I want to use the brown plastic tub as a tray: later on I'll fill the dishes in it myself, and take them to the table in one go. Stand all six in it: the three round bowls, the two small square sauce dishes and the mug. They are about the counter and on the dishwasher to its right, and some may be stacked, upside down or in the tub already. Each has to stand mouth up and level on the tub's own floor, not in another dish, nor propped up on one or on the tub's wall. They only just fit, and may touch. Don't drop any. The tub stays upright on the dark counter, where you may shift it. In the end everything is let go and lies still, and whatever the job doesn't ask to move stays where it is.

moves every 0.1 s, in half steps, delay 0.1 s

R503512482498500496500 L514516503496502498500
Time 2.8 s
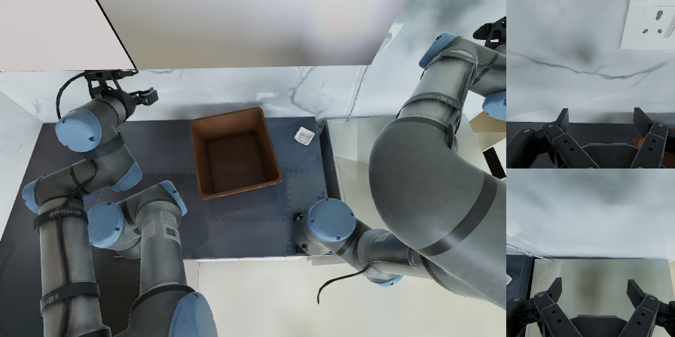C566 R643652381498588548600502501088 L414652379498556583600499504087

R506524466494500494500 L530530504494504496500
R511548431491500487487 L562560504486506493495
R514560411487500483487 L582576504481508491495
R518576387484500477476 L608588499475510490491
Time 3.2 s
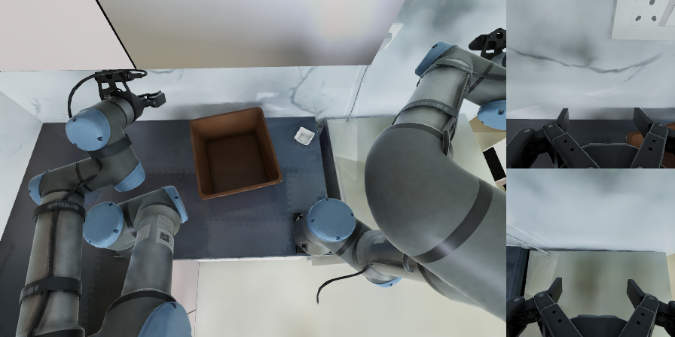C566 R644658374502590544600497502081 L421658380501560580600496501085

R520580381482500477488 L619584492472512492500
R520586375480500477478 L631572483472512494492
R520584375479500479488 L634564477472512496500
R520584377477498480478 L636552471472512498492
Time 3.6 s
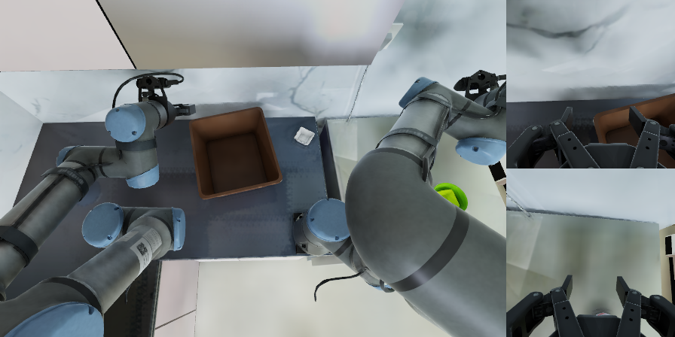C566 R647673352515593533598483503057 L443673378510573568599491495076

R520584377477498482488 L639546465472512500500
R518586377475498482477 L641536459472512502492
R518584375475498482488 L641532457472512504500
R518580383475498484480 L641524457473512508492
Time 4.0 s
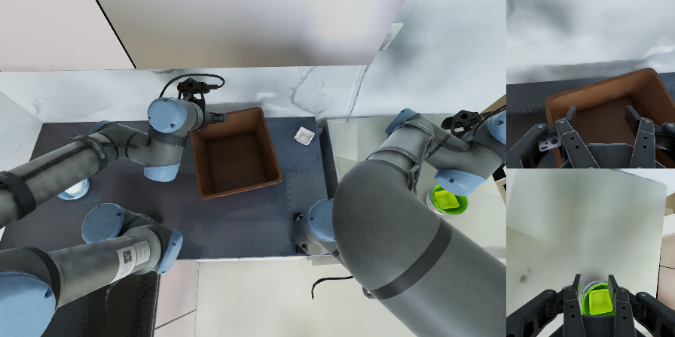C566 R651689330526595519596472508034 L469681372514584553599490489068

R518574389477498486491 L641520455473512510495
R514558415483498491487 L643516456475512512491
R510544437486498493495 L643516458477512514495
R506522470494500498495 L643516462479514517491
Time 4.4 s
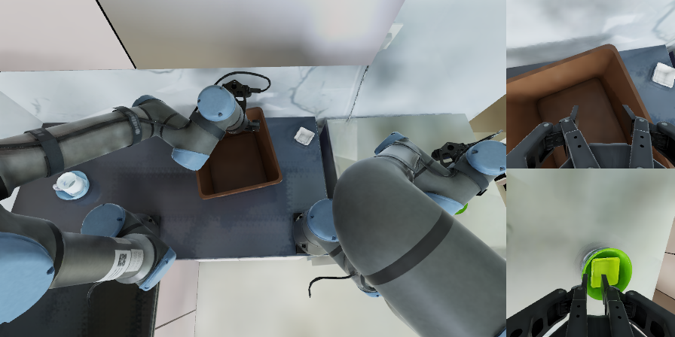C566 R654701311533594507593466513018 L494685364512592537598494483059

R501510486 L643514464479516519495
L644518472478516523490
L644522476480518525495
L643532492484520529490
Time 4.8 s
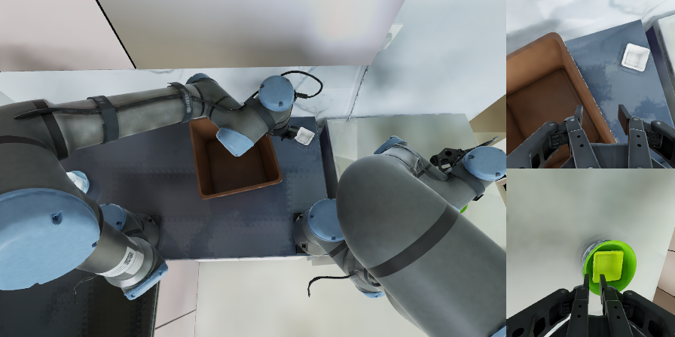C566 R654703309534594505593466514015 L521687358503597523596503474049

L640540503486522531495
L630556531490522533489
L619568546494522534494
L594576564498522530490
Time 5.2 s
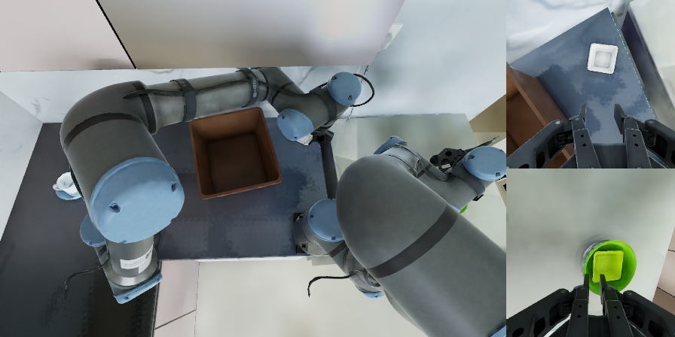C566 R654703309534594505593466514015 L546695360486598516590519460039

L575578569500522528500
L546564561501516520494
L531550546501510514500
L512526523500504506500
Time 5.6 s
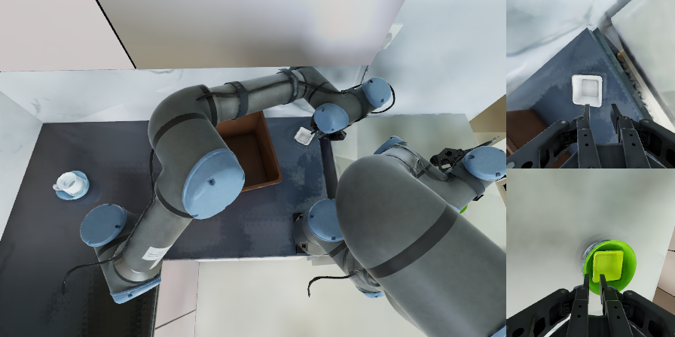C566 R654703309534594505593466514015 L558708372473595518580533450030

L505514510
hold
hold
hold
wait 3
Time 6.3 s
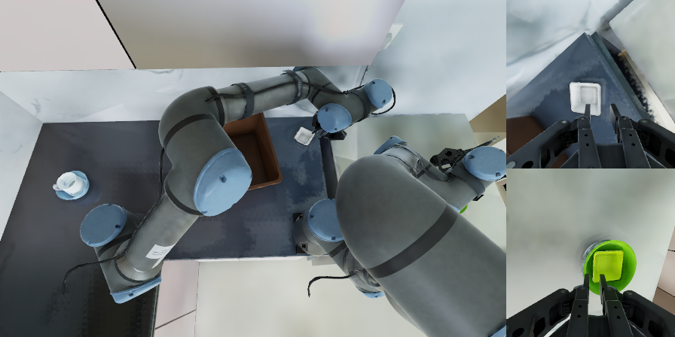C566 R654703309534594505593466514015 L560710374471594519579534449029

hold
L496514502
L492530503
L488548505
L486554505500498500500
L486548505
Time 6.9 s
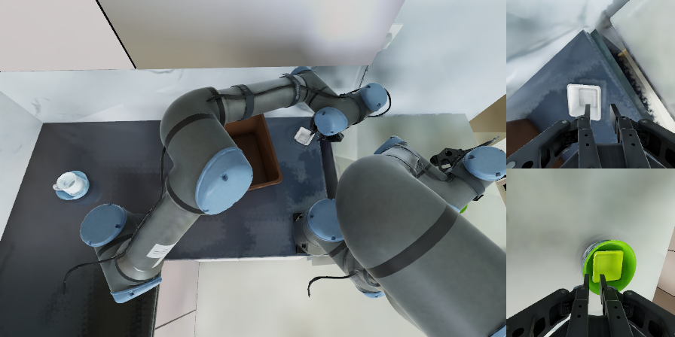C566 R654703309534594505593466514015 L558716375471594518579534449029

L488540505
L490534505
L489534507
L492520503500500502470
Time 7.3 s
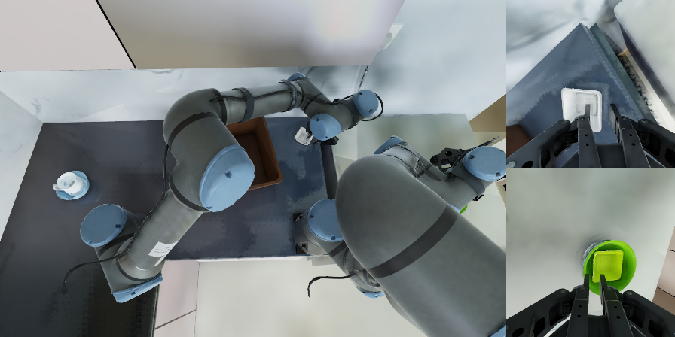C566 R654703309534594505593466514015 L556723376471594518579534450029

L496508502500500502470
L500498500500500500472
L502496500500500500487
L502496498
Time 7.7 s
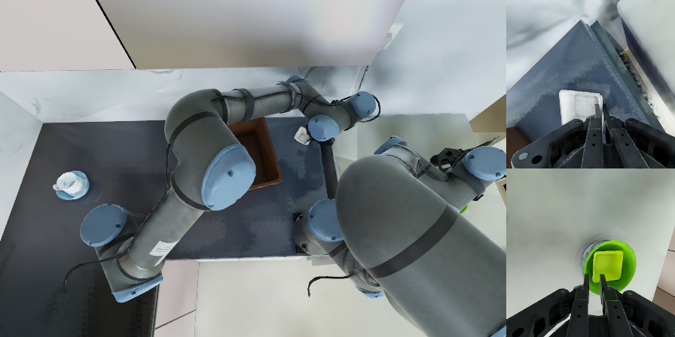C566 R654703309534594505593466514015 L555725376471594518579534450004

L500496498
hold
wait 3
R502500498502506502500 L500478500
R504500498506512504500 L500456500
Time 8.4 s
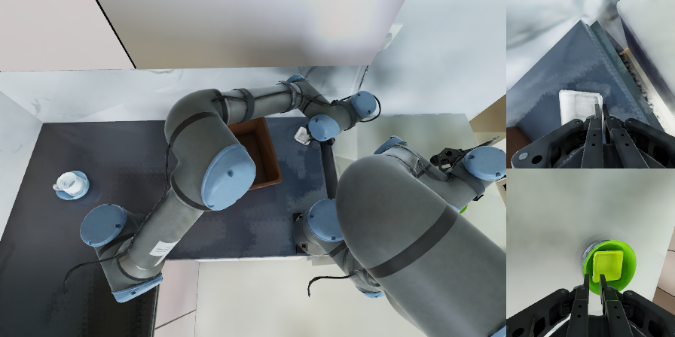C566 R654703309534594505593466513015 L555724376470594518579535450004

R508502495511526511500 L503430486498512498497
R509504493513534515500 L506418470496524498497
R513504489519546519500 L473406450492540495497
R515502487521552521500 L438400444492548495497
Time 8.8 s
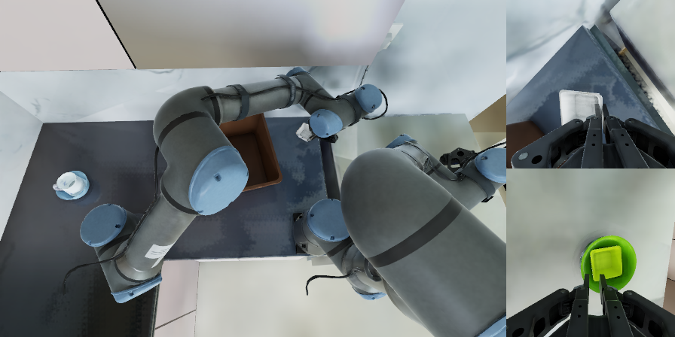C566 R655703308528596507596472495015 L555713373473594519574533442004

R517502485522558524500 L399404451494554494497
R517502487522558526500 L386412466498552496497
R517504487522558526500 L369432485500548496497
R517504487520558525500 L364442497502546498497
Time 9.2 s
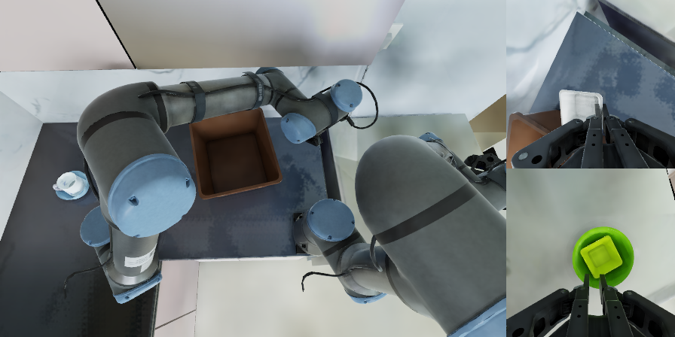C566 R658703305517598512590489458015 L538696364483596523552529420004

R517504487518560525500 L357462514504540498497
R517504487518560525500 L356470524504536500497
R517504487520560525500 L363486537504530500497
R517504487520558527500 L373492542504526500497
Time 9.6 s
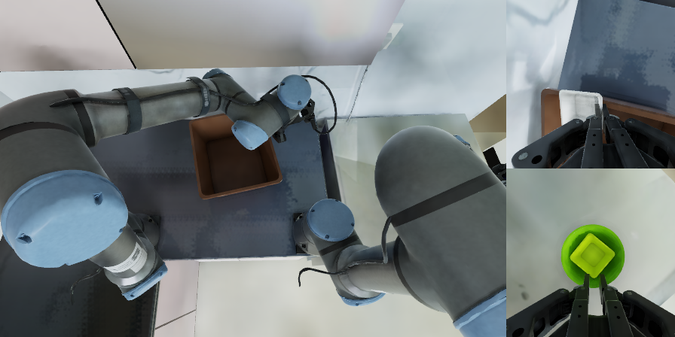C566 R662704303508598520568509428015 L512690367490595529531531410004

R517504487518558527500 L403500536504518500497
R517502487516558527500 L428500527502512500497
R513504489514552525500 L467500514
R513502491512544523500 L485500507
